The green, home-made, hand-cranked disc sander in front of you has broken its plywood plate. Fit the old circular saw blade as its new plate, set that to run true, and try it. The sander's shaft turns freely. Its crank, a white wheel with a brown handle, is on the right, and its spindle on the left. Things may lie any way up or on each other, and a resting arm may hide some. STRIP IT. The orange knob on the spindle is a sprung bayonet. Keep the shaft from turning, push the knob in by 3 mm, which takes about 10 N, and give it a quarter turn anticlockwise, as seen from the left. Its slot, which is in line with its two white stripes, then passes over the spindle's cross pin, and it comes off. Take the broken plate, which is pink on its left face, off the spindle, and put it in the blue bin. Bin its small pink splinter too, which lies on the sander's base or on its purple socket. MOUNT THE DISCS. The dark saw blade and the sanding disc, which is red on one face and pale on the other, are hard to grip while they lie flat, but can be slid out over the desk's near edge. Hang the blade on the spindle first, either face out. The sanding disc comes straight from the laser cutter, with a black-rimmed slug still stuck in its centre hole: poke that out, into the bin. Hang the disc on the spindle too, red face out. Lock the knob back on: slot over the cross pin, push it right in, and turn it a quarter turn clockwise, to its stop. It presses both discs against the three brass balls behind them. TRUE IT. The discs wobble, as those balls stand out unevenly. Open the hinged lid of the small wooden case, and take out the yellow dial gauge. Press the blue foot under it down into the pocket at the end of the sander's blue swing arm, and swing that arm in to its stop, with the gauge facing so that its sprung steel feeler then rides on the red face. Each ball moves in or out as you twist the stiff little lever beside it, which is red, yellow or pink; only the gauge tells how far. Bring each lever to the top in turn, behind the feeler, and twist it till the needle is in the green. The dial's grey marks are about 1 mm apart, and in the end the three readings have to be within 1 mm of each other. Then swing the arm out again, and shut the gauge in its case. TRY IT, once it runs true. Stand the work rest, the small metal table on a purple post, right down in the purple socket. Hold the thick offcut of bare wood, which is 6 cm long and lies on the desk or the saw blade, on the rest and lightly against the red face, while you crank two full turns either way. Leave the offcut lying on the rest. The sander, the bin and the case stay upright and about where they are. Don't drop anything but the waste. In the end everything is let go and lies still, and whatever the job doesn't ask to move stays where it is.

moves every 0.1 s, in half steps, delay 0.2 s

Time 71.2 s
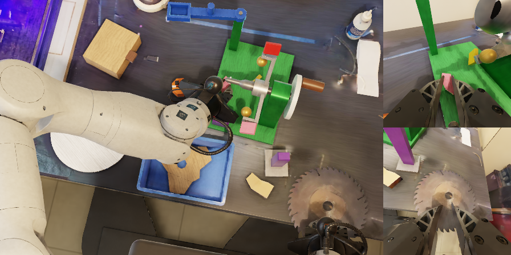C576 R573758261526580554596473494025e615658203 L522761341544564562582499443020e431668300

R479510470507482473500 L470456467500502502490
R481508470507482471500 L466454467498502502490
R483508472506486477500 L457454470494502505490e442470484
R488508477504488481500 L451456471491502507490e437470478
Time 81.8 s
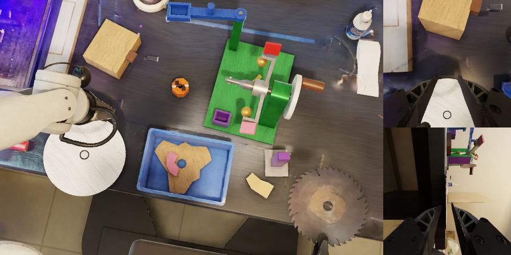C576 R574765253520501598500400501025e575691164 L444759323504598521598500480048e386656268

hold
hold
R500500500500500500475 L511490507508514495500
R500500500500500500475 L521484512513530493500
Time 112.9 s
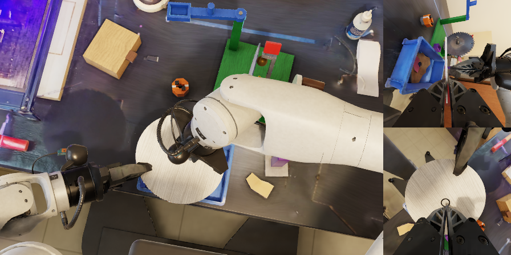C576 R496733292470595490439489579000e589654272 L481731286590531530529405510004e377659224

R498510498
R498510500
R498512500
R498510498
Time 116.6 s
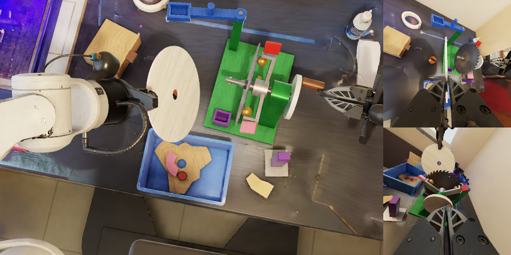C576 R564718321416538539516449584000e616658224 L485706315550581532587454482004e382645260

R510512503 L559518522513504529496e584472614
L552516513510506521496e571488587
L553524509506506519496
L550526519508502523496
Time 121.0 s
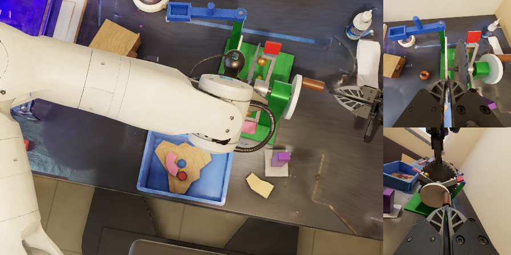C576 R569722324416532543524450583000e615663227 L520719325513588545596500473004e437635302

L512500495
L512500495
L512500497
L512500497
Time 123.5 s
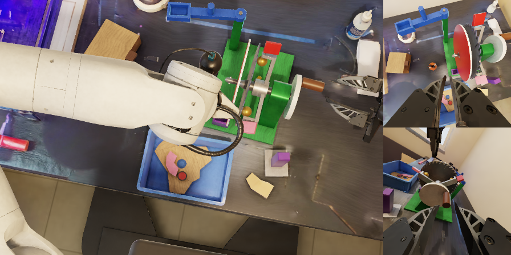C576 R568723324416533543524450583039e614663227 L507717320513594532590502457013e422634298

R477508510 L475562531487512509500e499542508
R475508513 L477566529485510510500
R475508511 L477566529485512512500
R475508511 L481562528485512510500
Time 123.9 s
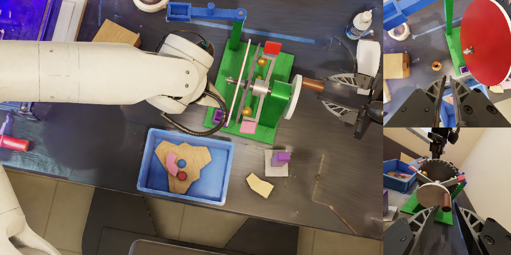C576 R565725326416532544524450583039e614665228 L501728326509597522586504449013e422640299

R477508508 L483556526487510509500
R483506506 L486542520491506507500
R492502503 L489534513490506505500
L489530511490508503500
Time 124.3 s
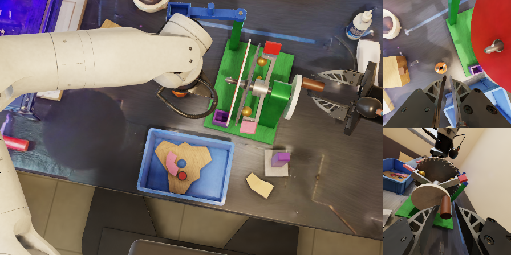C576 R560726329416532544524450583039e613667230 L498740332504599512581504441013e425645301

L491528511490506503500
L493522509492504503500
L495518507494504503500
L496514504e519486504
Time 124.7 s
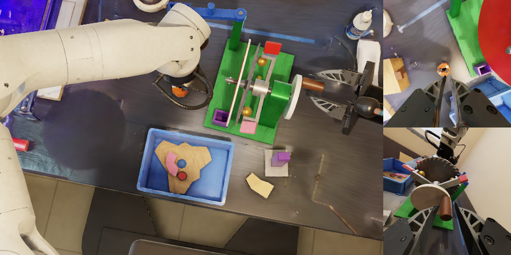C576 R560726329416532543524450583039e613667231 L496745335502600505578502437013e428648302

L496512504496502500500e519480504
Re499510494 L493506509
Re499510494 L493506509498502502500
L496510502496504502500
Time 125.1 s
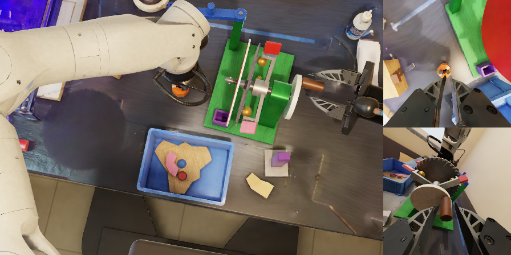C576 R560726329416532543524450583039e613667231 L495748336501600502577500436013e431647303

L496510502e519486504
L498506500e516482502
L495498507
hold
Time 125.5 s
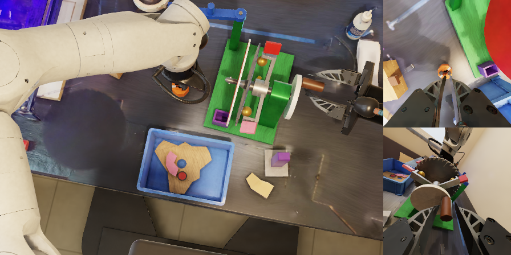C576 R560726329416532543524450583039e613668230 L495750336501600500576499435013e433646303

hold
hold
L498508502500502500539
L500516502498502500539
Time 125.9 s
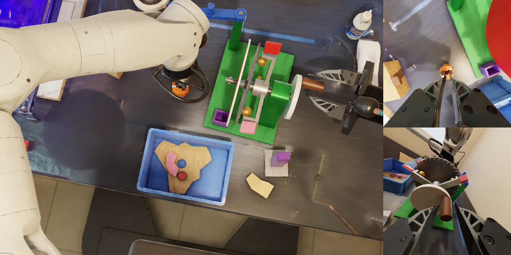C576 R560726329416532543524450583039e613668230 L495749337500600500576500435013e434645303

L500520498498502500524
L500520498500502500506e521490504
L502524498e524488504
L496522504
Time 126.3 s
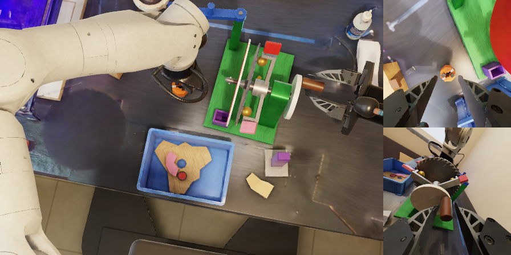C576 R560726329416532543524450583039e613668230 L495752337500600500575500434050e435647303

L498520500
L498518496
L500516498e520494502
L500514498e522488502
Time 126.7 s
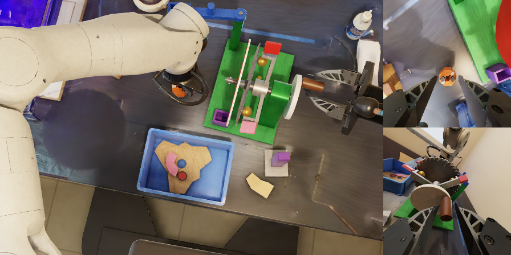C576 R560726329416532543524450583039e613668230 L495756338500600500575500434051e437646304

L496510502
L498510500
L500512498
L500512498e518494502
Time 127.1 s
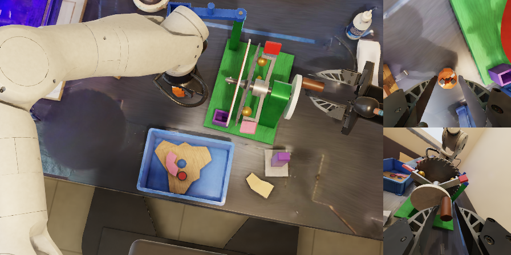C576 R560726329416532543524450583039e613668230 L495759337500600500575500433051e440645304

L498508498e516490500
hold
hold
hold
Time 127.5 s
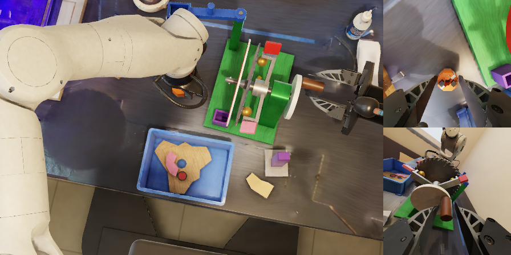C576 R560726329416532543524450583039e613668230 L494761337500600500575500433051e442645304

hold
R498500500500500500461 L502500500498500500460
R498500500500500500461 L502500500498500500460
R498500500500500500476 L500500500500500500463
R498500500500500500479 L500500498500500500463e514486501
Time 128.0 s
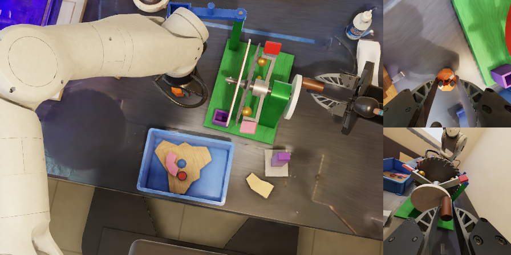C576 R560726329416532543524450583023e613668230 L495761338500600500575500433037e443644304

R498500500500500500479 L499474494497498492463e492468497
R498500500500500500479 L497446492497498486490
L497448494493494475490
L501464490491492467490
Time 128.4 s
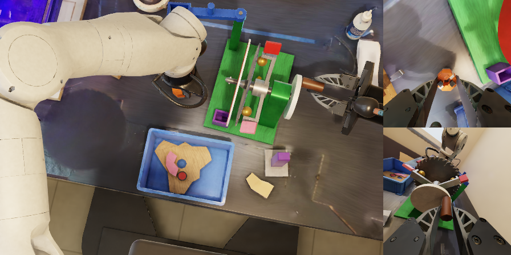C576 R560726329416533543524450583022e613668230 L495758336504600498575496434038e441641304

L495476486489490467490
L497476486488490465490
L499478488488490465490
L497480486488490465490
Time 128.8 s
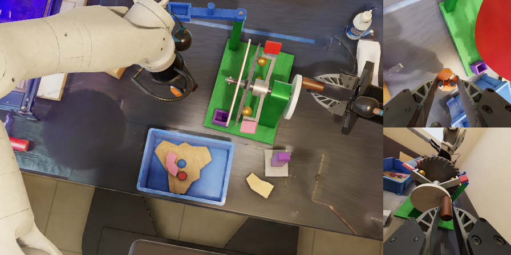C576 R560726329416533543524450583022e613668230 L496750333527596491575474439038e427639301

L499484486488490465490
L499486488487490467490
L499488488487490467490
L499488492488488465490
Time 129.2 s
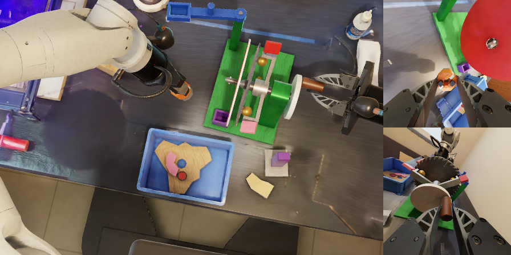C576 R560726329416533543524450583022e613668230 L496746330551585486568450447038e415643296

L501494494487490467490
L501496494485490467490
Re497510494 L506496497487490467490
Re497510494 L506500497487492467490
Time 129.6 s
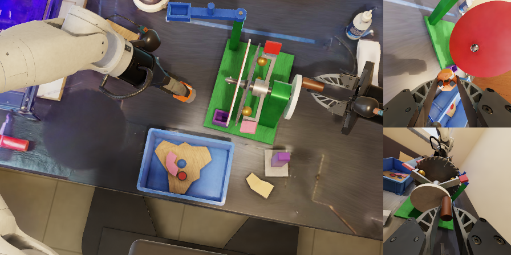C576 R560726329416533543524450583022e613668230 L498742328572567482555429457038e410649293

L510498499485494467490
L514502501483494470490
L521498506483496468490e521562504
L525496507483498468490e530568503
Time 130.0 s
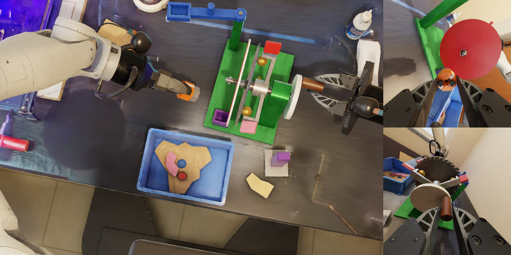C576 R560726329416533543524450583022e613669229 L500740328588544481537413467038e410657293

L529494513483498468490
L531492513485502473490
L525496509490502483490
L521496508493502487490
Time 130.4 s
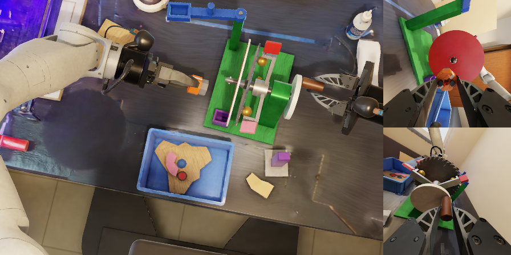C576 R560726329416533543524450583022e613670229 L506737331596519478515403479038e417669295

L517494508493504489490
L517496506493504493490
L513496507495502494490
L511496505497502494490
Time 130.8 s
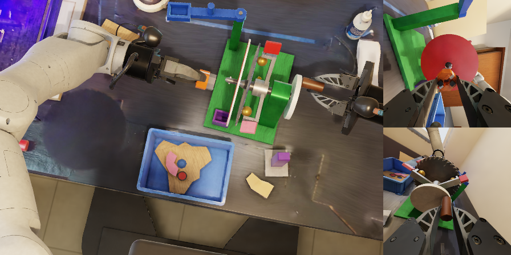C576 R560726329416533543524450583022e613670229 L510735333596508475504401484038e425675296

L509496505497502494490
L508498503495502494490e516522494
L508498503e513522493
L509496505497500494490
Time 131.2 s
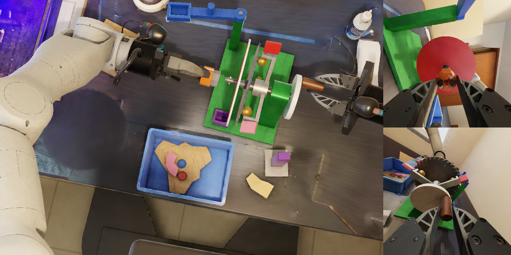C576 R560726329416533543524450583022e613670229 L511733334596503473500401487038e430678296

L504498504
L504504500
hold
hold
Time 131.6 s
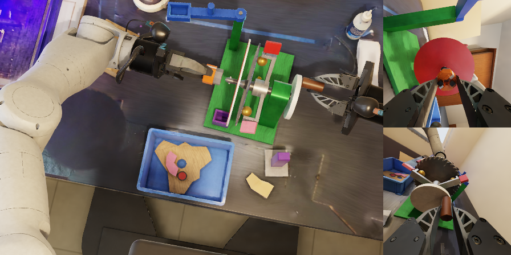C576 R560726329416533543524450583022e613670229 L513733335596500472497401488038e433681295

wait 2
L508500499498500500490
L516500496496500500490
L519500494
L519500494496500500490
L514498497
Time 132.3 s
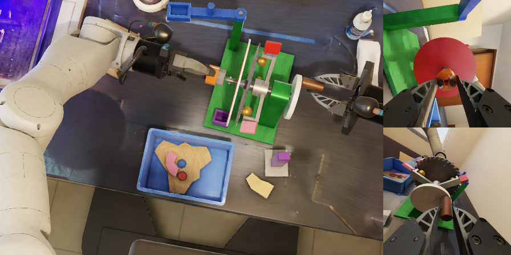C576 R560726329416533543524450583022e613670229 L515733335596500473498401490038e433681295

L514498495
L517498494
L518498496
L518498496
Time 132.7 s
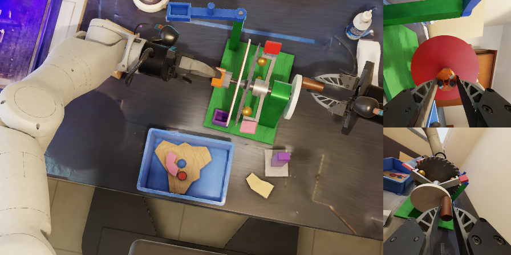C576 R560726329416533543524450583022e613670229 L518733333596500473498400491038e434681296

L514498497
L516498494
L518498496
L519496494
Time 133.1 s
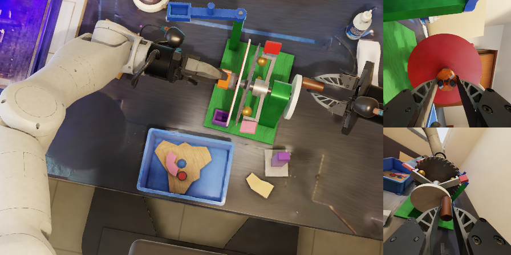C576 R560726329416533543524450583022e613670229 L521734333596500473498400491038e434682296

L521496494e500508496
L516500496e499510494
L512500497
L512500497
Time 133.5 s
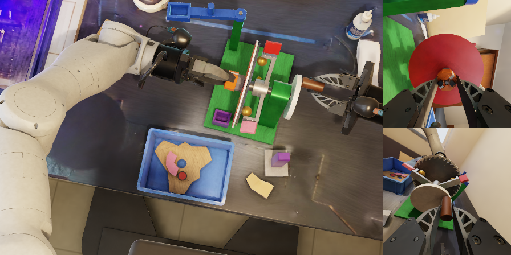C576 R560726329416533543524450583022e613670229 L525733332596500472498400491038e434682295

L514500497
L514500497
L516500496
L518500496
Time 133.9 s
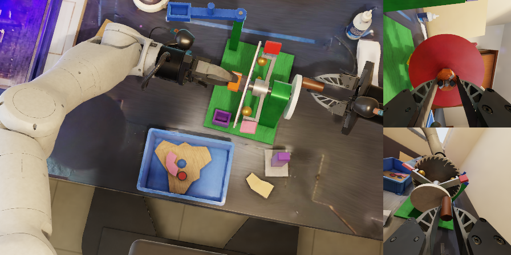C576 R560726329416533543524450583022e613670229 L526733331596500473498400492038e434683295

L520500496
L514500497
L512500497
L510500499
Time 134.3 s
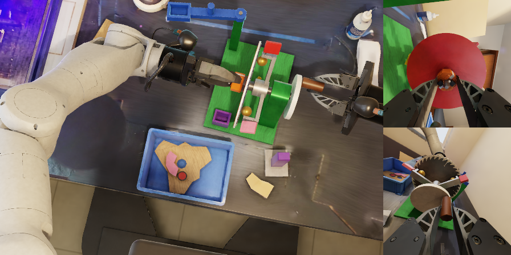C576 R560726329416533543524450583022e613670229 L528733331596500473498400492038e435683295

L508500499
L508500497
L508500499
L508500499
L508500497
L508500499516500496490
L508500499531500493490
L506500499545500487490
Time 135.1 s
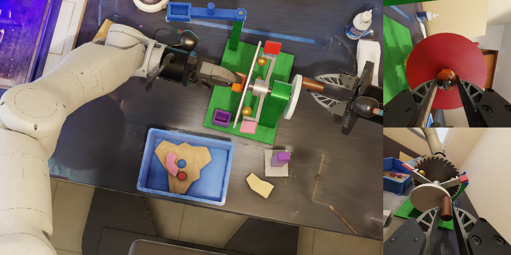C576 R560726329416533543524450583022e613670229 L528733331596500473497401489038e435683295

L506500499555500484490
L508500499557500484490
L508502499557500486490
L506502499555500486490e497514490
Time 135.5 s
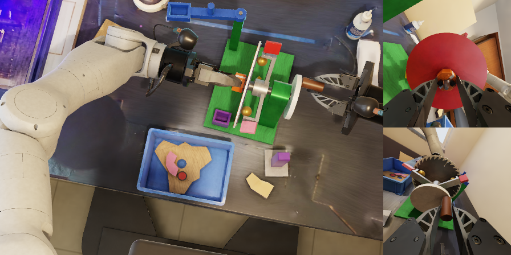C576 R560726329416533543524450583022e613670229 L528733331596500473487411456038e435683295

L506502499555500484490e497518490
L508502501554498482490
L508502499555498484490
L508502501557498484490
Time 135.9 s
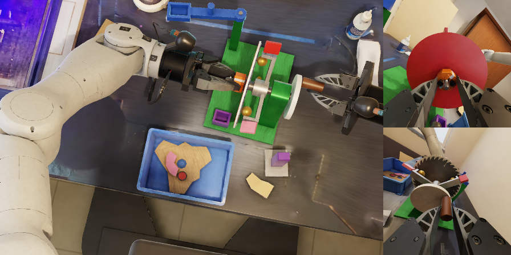C576 R560726329416533543524450583022e613670229 L528733330596500472478440423038e434685294

L508502501557498484490
L508502501555498486490
L508502501555498486490
L508502501545498487490e501512492
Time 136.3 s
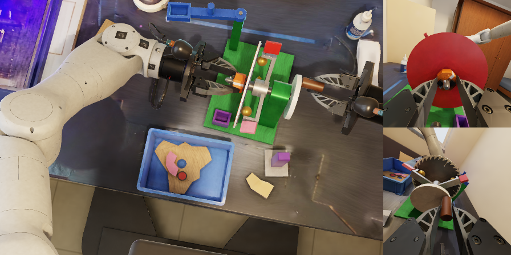C576 R560726329416533543524450583022e613670229 L528733330596500472473482405038e434686293

L508502501533498491490e503516492
L508502503515498492490
L508502503
L508502503
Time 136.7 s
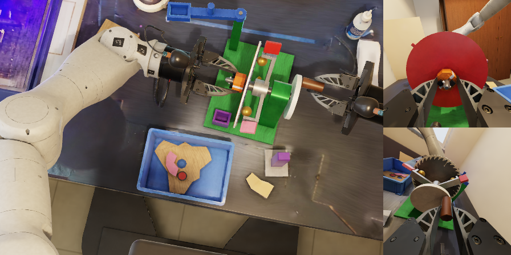C576 R560726329416533543524450583022e613670229 L528733330596501472472514405038e434687292

L508502503
L508502503
L508502503
L508502503
L508502503
R500500500500500500514 L508502503498496500514
R500500500500500500509 L508502503498496500511
R500500500500500500506 L477500508498496500508
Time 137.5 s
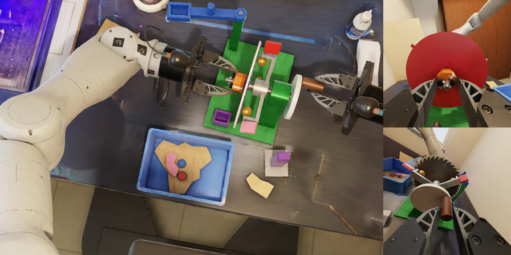C576 R560726329416533543524450583022e613670229 L528733330596500472472515405038e434687292

R504500500 L441500512500498502500
R504500500 L434502519500494502500
L435502513494484503500
L430504505488474505500
